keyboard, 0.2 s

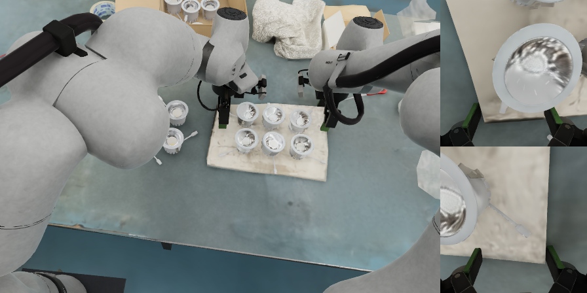R 380 882 556, 0 99 -16, 8 16 98, 86. L 72 881 551, 2 98 -17, -4 -17 -98, 86. Camera 888, 7 89 45, 100 -7 0

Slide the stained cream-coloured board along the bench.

L> a1
